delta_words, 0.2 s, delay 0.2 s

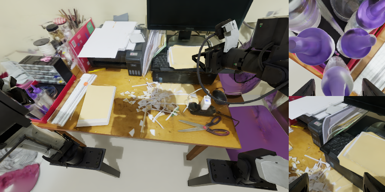R 189 279 386, -53 36 77, 83 1 56, 63. L -536 431 299, -17 91 38, 88 -3 47, 52. Camera 562, -4 80 60, 100 5 0

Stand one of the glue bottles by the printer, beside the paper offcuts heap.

R right 0 open 1 L left 3 down 18 ccw 2 tipleft 2 close 1
